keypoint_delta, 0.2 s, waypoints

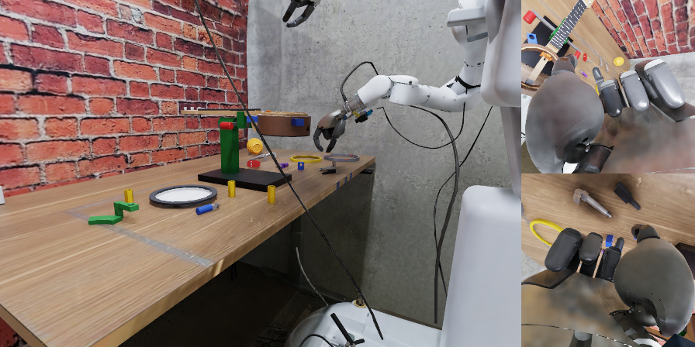R 235 150 1074, 0 100 2, 53 2 -85, 21, tips -62 -148 227, -60 -176 226, -30 -140 134, -6 -137 139, 10 -146 127. L 76 -246 919, -74 65 19, 32 8 95, 32, tips -60 150 218, -59 193 219, -28 153 120, -7 157 116, 12 161 110. Camera 242, 0 22 98, 100 0 0

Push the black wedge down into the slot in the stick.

R502511499496501502500501493t500499500i500501500m500500500 L500500500501500504499500496
